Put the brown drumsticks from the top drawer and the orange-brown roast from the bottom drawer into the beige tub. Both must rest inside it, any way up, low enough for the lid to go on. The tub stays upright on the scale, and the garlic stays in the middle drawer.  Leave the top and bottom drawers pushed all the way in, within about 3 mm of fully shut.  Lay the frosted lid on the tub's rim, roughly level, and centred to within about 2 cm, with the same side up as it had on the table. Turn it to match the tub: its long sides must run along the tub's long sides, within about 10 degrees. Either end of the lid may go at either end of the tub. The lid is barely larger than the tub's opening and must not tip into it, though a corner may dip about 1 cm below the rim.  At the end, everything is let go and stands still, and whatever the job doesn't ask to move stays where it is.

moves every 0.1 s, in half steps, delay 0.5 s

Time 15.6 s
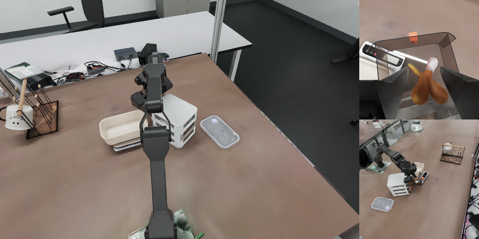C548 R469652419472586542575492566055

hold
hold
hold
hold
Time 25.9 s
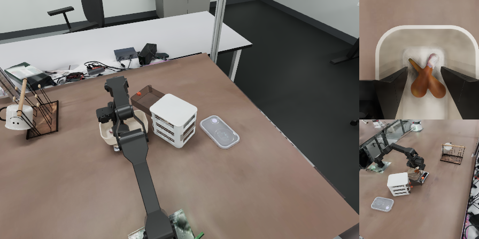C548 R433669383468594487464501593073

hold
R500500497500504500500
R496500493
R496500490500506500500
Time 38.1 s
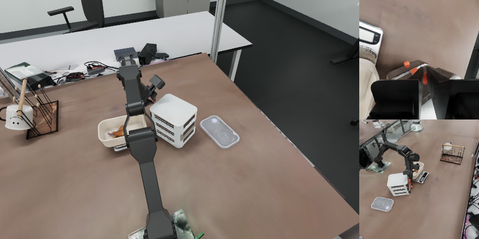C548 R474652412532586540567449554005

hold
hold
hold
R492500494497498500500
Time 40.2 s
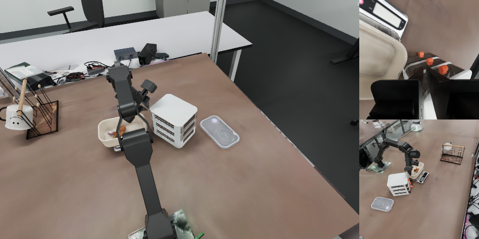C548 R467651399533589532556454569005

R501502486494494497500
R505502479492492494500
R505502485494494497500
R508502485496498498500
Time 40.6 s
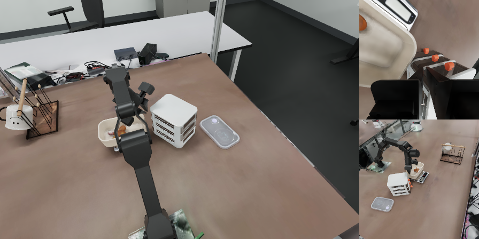C548 R466651396533590530552456574005

R511502485494498497500
R512502486
R509502489
R510502491497500497500
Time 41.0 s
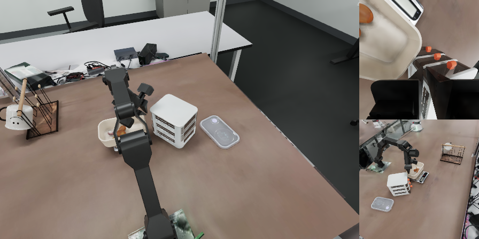C548 R467652392534590527548459578005

R510500493
R509500495
R507502496
R507500502
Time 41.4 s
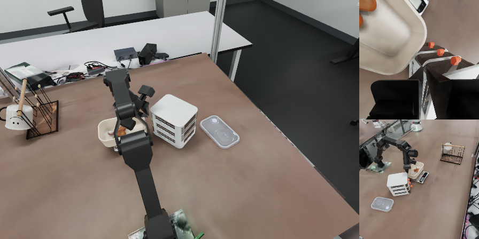C548 R469652390535590526547460579005

R507500505
R504498507501502501500
R505500509
R504498510
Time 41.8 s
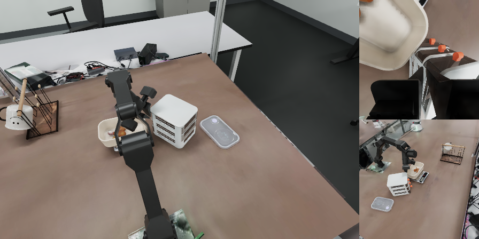C548 R471652389536590525546460579005

R502500509
R504500507501502501500
R504500507
R502500509
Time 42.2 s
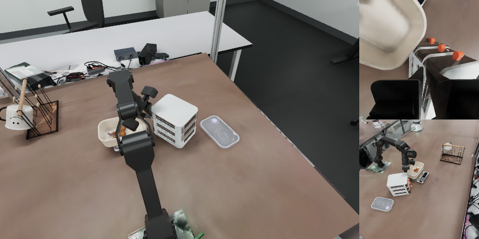C548 R472652390535590525547460579005

R502498509503502500500
R503500506
R504500507
R502500509
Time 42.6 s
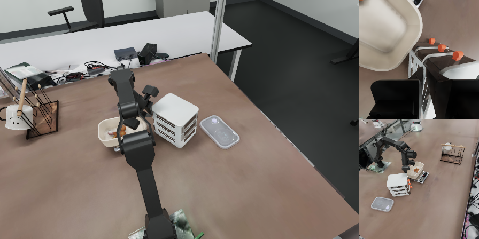C548 R473652391535590525548460578005

R504500510503502500500
R503500506
hold
hold
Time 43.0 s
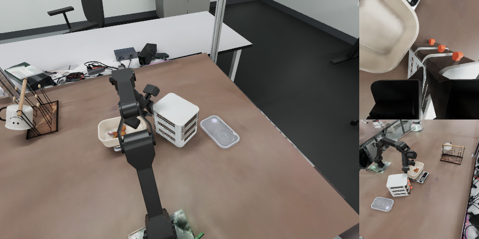C548 R473652393535590525549459577005

hold
hold
R490496507501496501500
R480492510504492502500
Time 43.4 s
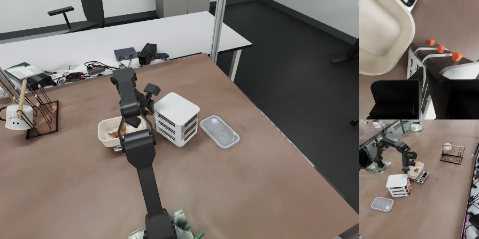C548 R474652394535590526549459577005

R478492512504492499500
R480492513504490499500
R479490519506490500500
R487494512503492500500
R492496518506494500500
R493496525509492498500
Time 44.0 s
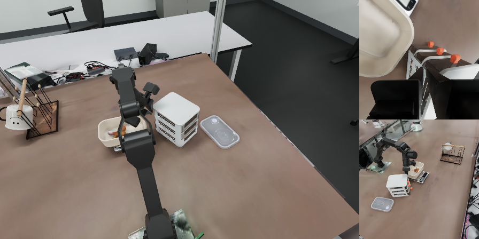C548 R471651396534589529546457577005

R495496521506494497500
R499496520506494497500
R502498526507494499500
R503500530507492499500
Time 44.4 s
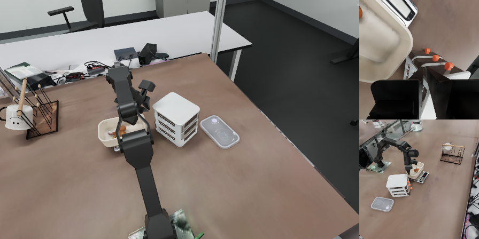C548 R468650399533588534542454578005

R503496530507492499500
R502496531507492499500
R502498531508492500500
R502498531508492500500
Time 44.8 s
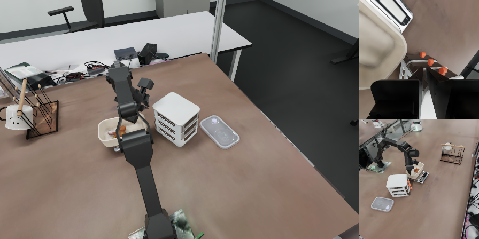C548 R468650403532586539538450578005

R501498518504494499500
R501498518504496499500
R500498524506494497500
R502496531509492495500
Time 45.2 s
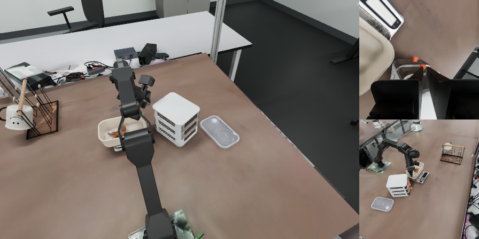C548 R469650409531584545534446577005

R504496531510492496500
R504498531509492498500
R502498531507492496500
R503498530507494496500
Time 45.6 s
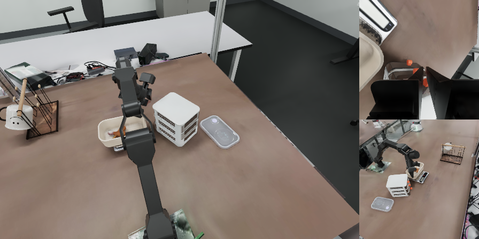C548 R470650413529582549531443576005

R501498518506496497500
R502496520506494497500
R502498526507494496500
R502496531509492495500
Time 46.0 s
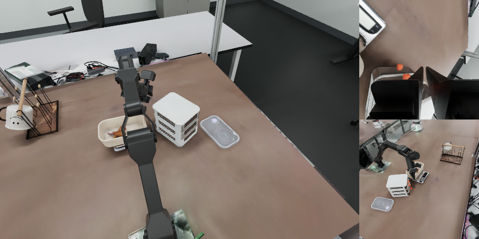C548 R471650420529578555525438574005

R500496524507494496500
R502496526507494496500
R502498528509494495500
R502496531509492495500
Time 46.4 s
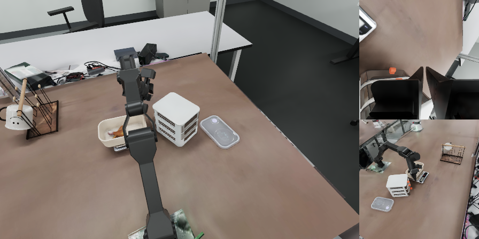C548 R471649424528575560521434573005

R500498524507492496500
R503500524506494495500
R503502527507494493500
R500500524506494495500
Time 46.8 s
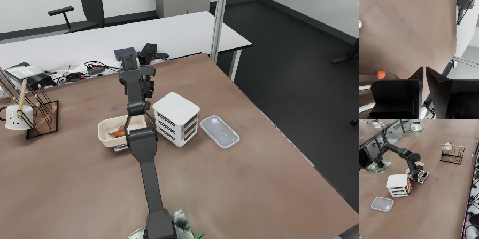C548 R472649431528570566515429569005

R499508520503494494500
R499516520503494494500
R499522517502494496500
R500526511499494496500
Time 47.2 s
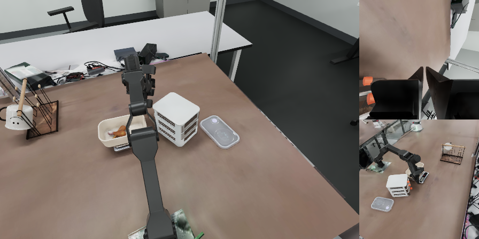C548 R473650436527566570509426567005

R500522506
R500522503497498497500
R500522503494498497500
R497520503
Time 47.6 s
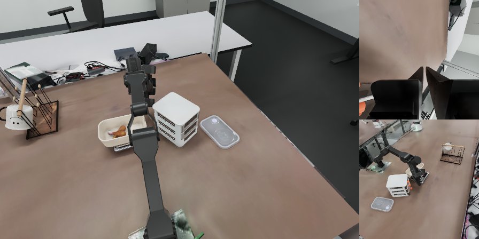C548 R473653439526564572504425566005

R497516503497498497500
R499516501
R499514501499498499500
R499514501497498500500
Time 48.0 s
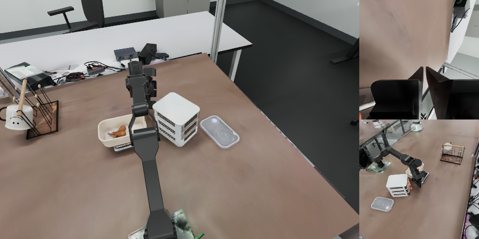C548 R473658440526565571502426568005

R499514501
R499510501497500497500
R500510500
R497510500
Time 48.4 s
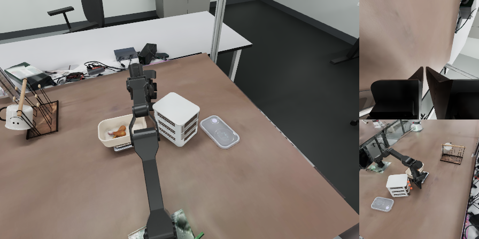C548 R473660440527566570501427568005

R497510500499498499500
R496508501
R499508501
R499510501497498500500
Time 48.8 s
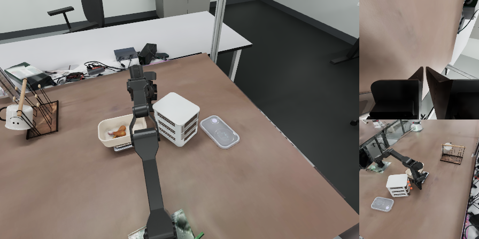C548 R473663440527567569500428570005

R499508501
R499506501
R499510501499498499500
R499510501
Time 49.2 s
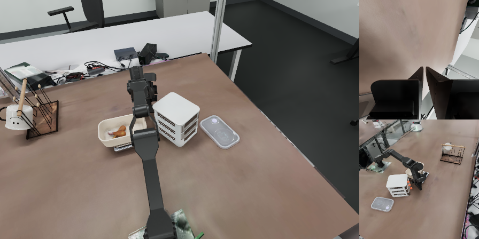C548 R473665440527567569499429570005

R499506501
hold
hold
hold
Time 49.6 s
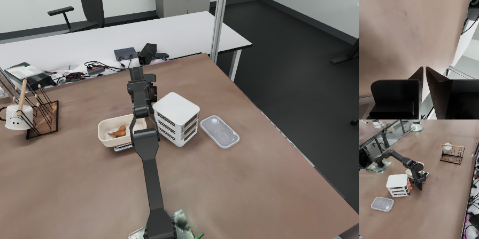C548 R473666440527568568498429571005

R504502504
R510504507501500499500
R510506507
R510506507502500496500
R508504506
R507506505
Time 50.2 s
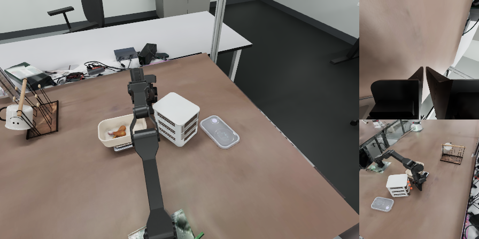C548 R473667440527568568497430571005

R504504504
R503504503
R504504504501500499500
R504504504
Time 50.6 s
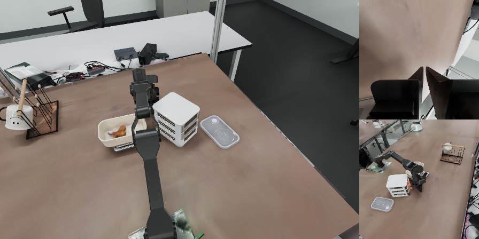C548 R475668442528567569496429570005

R503504503
R501506501
R501506501
R503510503
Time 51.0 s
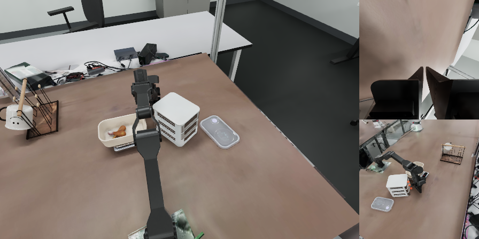C548 R477669443528567569496429570005

R501506501
R500506500
R500506500
R499506501
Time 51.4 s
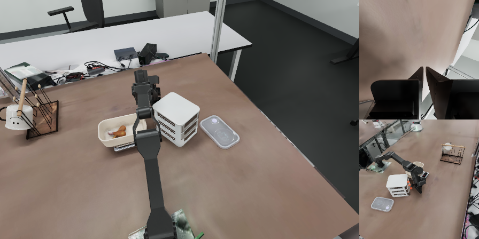C548 R477671443529566569496429570005

R499506501
R500506500
R500506500
R501506499
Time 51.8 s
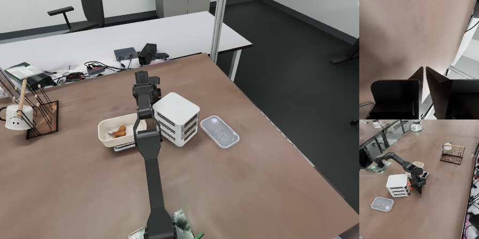C548 R477672443529566569496429570005

R500504500
hold
hold
R501506499
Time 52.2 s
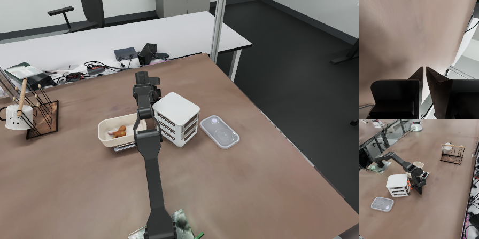C548 R477672444528566570496428570005

R501504499
hold
hold
R500504500
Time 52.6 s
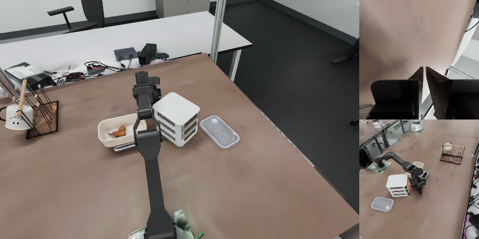C548 R477672444528566570495428570005

R498500504503504503500
R500496506505506506500
R501490507508508509500
R501492507508508512500
R505488509512512516500
R504484510515516522500
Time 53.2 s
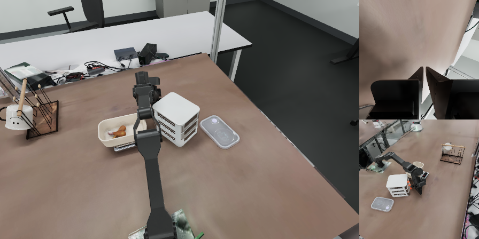C548 R477672444529566570496428569005

R507484510517520525500
R507486510516520526500
R503494506509512516500
R499500501503504506500
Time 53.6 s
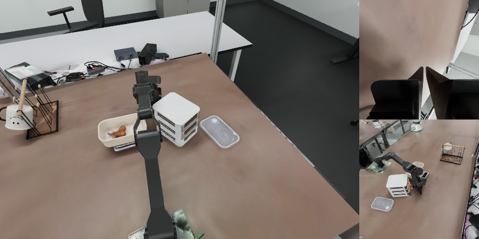C548 R478670445529563572506424565005

hold
hold
hold
hold
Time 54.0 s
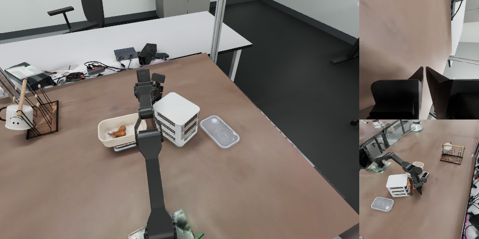C548 R480667447529560575526420554005

hold
hold
R494498503503498500500
R490496507506498500500
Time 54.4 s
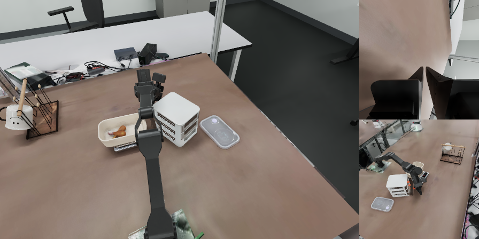C548 R479667447529560575526420554005

R487494509507498502500
R487494509507498502500
R486496508507498502500
R487494507507498502500
R488496508506498500500
R487498507506496497500
R487496507504496496500
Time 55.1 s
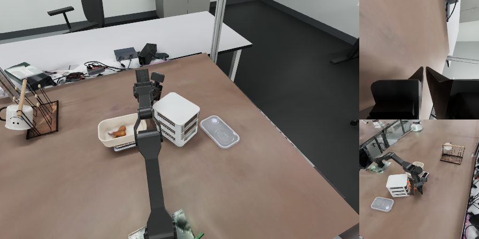C548 R477666449528557578525418551005

R486498505504496496500
R488494505506496497500
R486498505504496499500
R484498506503496497500
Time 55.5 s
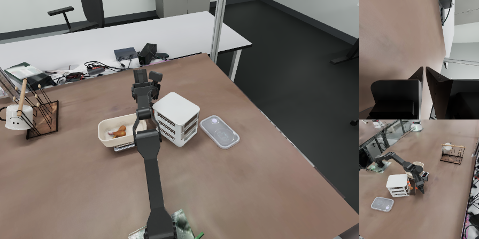C548 R474664451526552581524415547005

R487494507504496496500
R484494506506494495500
R484498506505494493500
R486498505505494493500
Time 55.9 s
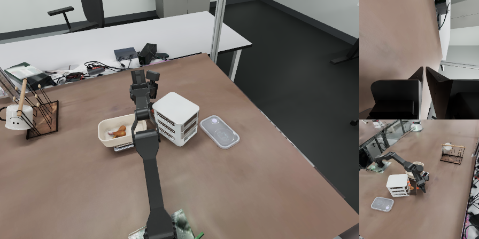C548 R471664452524549584521413545005

R486496505505494493500
R484494506505494493500
R484494506503494492500
R484494506505494493500
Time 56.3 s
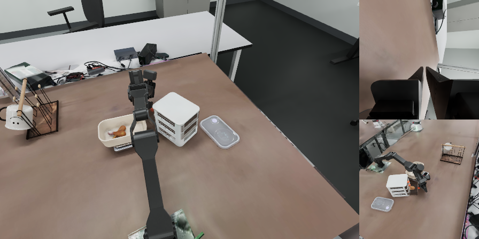C548 R468663453522546586517411543005

R484496506506494492500
R484496506506494492500
R484494506506492489500
R483492505506492489500
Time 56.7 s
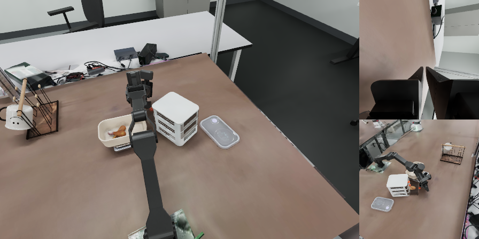C548 R464662454520542588511409541005

R481492506507494490500
R481492506507494490500
R484494506507494490500
R490494504505496493500
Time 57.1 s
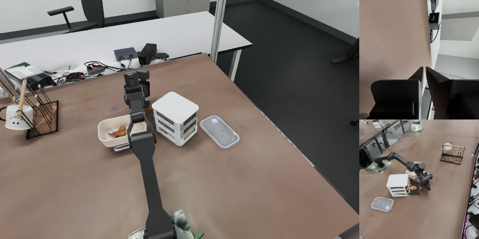C548 R460661456518537591502407537005

R493492504506498495500
R493492504507498496500
R494494503506498497500
R493494501504498496500
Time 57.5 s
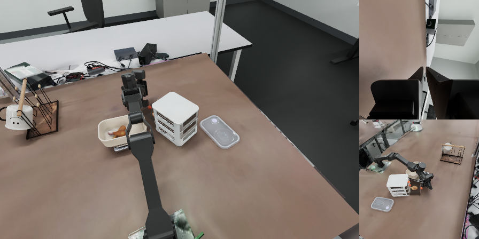C548 R457661457516532593495406533005

R491494502504498496500
R491492502504498496500
R491494502504498496500
R494492503506498497500
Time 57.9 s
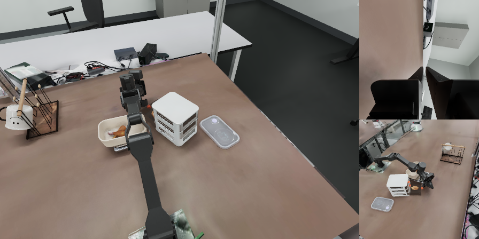C548 R455660457514528595491405529005

R494492503507498496500
R496492501504498496500
R493492501507498496500
R490490504510498499500
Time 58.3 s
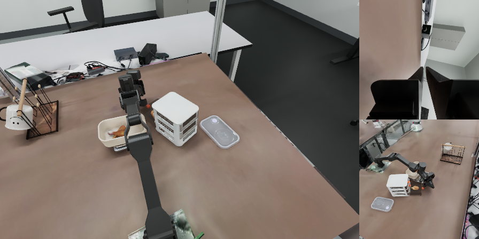C548 R453659458513525596488404526005

R487488504511498498500
R489486502513496496500
R491488502509498498500
R499494501
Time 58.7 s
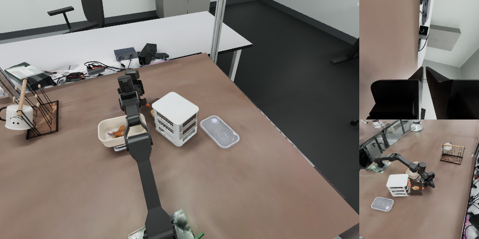C548 R452659458512521597486404523005

R503494500
hold
hold
hold
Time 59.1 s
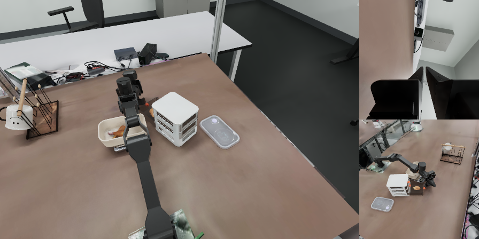C548 R449657459510514599483403515005

hold
hold
hold
hold
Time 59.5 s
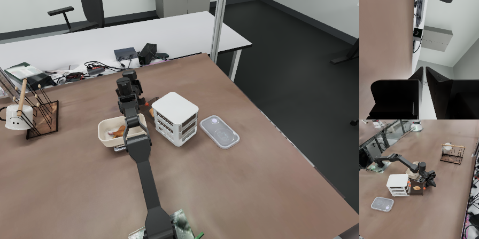C548 R449657459511514598483403515005

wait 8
R499496501
R497492500
R499488499
R499488499
R499488499
R499482499501498501500
R496472496501498504500
